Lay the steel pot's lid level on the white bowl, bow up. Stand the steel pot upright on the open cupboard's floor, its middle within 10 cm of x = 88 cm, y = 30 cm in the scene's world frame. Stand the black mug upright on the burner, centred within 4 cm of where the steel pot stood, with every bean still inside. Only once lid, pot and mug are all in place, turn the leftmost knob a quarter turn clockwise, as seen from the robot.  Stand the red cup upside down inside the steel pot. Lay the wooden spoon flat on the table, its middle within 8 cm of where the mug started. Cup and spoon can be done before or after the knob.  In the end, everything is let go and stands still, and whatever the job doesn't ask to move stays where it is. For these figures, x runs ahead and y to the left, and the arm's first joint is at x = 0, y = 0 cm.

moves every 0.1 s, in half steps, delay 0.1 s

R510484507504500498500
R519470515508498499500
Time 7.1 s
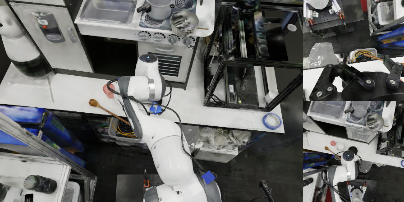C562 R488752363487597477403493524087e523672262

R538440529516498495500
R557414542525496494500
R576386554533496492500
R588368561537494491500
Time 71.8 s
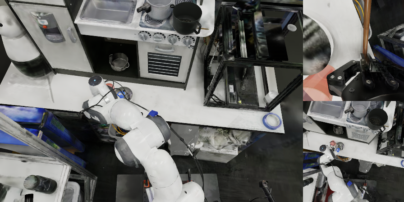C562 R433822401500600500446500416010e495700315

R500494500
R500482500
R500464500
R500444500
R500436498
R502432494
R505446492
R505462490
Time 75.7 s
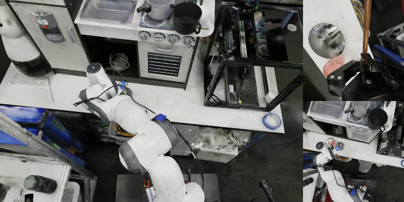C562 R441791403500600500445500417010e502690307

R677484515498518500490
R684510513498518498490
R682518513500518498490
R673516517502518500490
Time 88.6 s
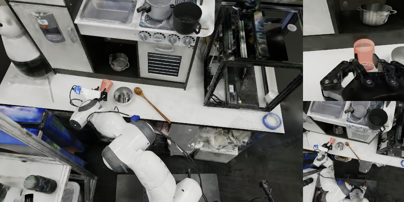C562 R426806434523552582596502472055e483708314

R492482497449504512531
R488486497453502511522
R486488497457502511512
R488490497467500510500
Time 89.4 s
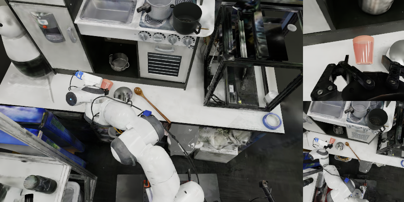C562 R425804434521575562594501467082e490707318

R496498498494498498500
R498496498
R498494500
R498496500
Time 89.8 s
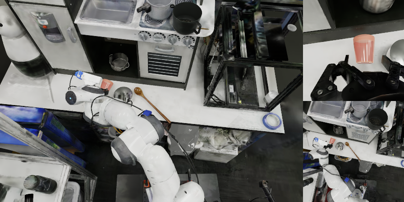C562 R424804434521577561595500468082e490708319

hold
hold
hold
hold
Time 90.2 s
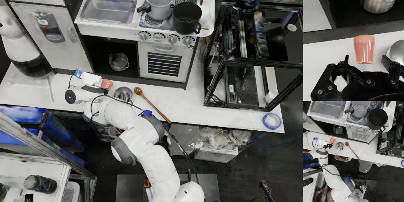C562 R424804434521577560595499468082e490708319

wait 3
R504512504
R509526509
R513542515
R517554521
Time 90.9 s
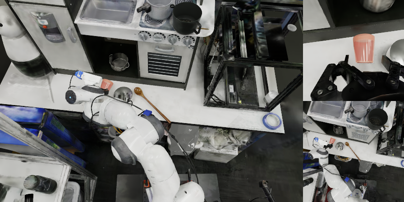C562 R425807434522577559595498467082e490709320

R512556525
R506552529506498504500
R500544528508498505500
R498538528508498505500
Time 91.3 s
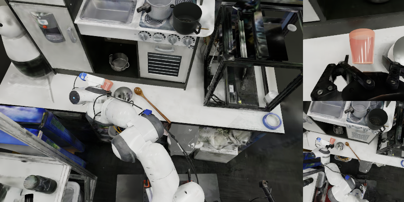C562 R428815435523579557594497466082e489713322

R494530524508496505500
R493526520510496505500
R493516518510496505500
R493506516510498505500
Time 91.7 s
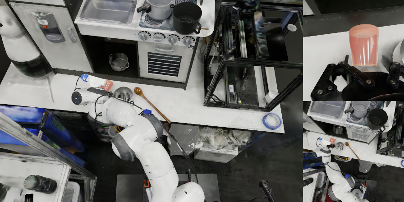C562 R428820437523579557594497467082e489716324

R493500514508498503500
R493496514508498503500
R493496512508496503500
R493498510508496503500
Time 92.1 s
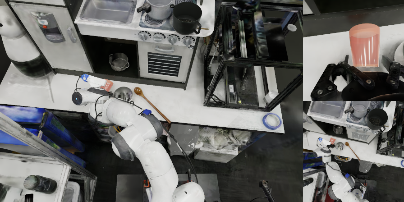C562 R428820437522578558594498467082e489717324

R495498508508498503460
R498500504506498502460
R498500500502500500460
R498500496500500500460
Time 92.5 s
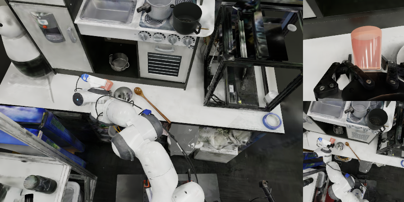C562 R428820439520577561595500468062e488717325

R500500494500500500460
R500500496500500500460
R502500496500500500460
R502500496
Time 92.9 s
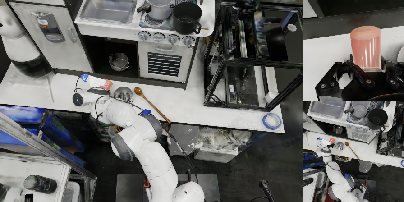C562 R427820439521577561595500468062e488717324

R502488496
R502478496
R502460496
R504442496
R504438494
R507442490
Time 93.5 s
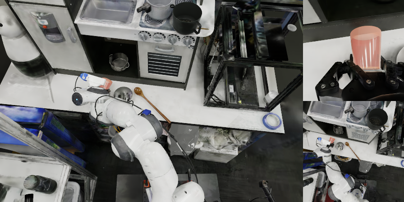C562 R426815440520576563595502468062e488716324

R509460487494500498490
R511478483492500495460
R513488483492502495460
R513494483490502495460
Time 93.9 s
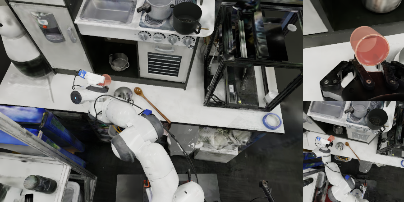C562 R426811440519575564595503468036e489713322

R513494485490502495464
R500500500500500500475
R500500500500500500485
R500502502500500500495
